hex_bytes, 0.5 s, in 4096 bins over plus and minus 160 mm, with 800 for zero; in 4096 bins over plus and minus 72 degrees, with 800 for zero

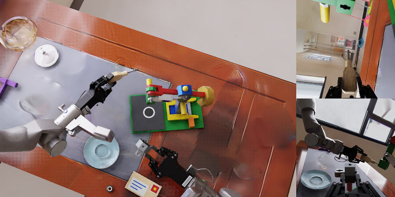R 10 957 145, -79 -12 61, 61 -31 73, 22. L -118 969 376, 67 8 74, 13 97 -22, 30. Camera 1093, 0 95 31, 100 0 0

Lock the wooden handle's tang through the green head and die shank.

78D87F8446E5843AC1E5EB3A7594E086696F963C76
